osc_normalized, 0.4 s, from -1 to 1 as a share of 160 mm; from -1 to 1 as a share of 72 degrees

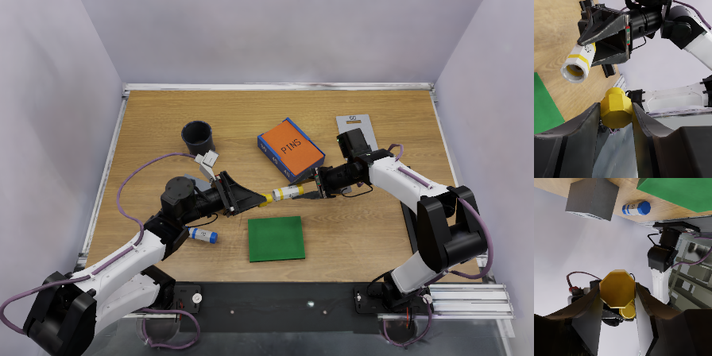R 252 -51 148, -2 79 -61, -92 -25 -29, 30. L 201 48 212, 46 -88 -11, -26 -25 93, 31. Camera -172 17 979, 49 1 -87, 0 -100 -1

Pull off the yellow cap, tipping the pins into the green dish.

[-0.009, 0.000, 0.028, 0.016, 0.002, 0.008, 1.00, -0.004, 0.044, 0.031, -0.008, -0.009, 0.011, 1.00]
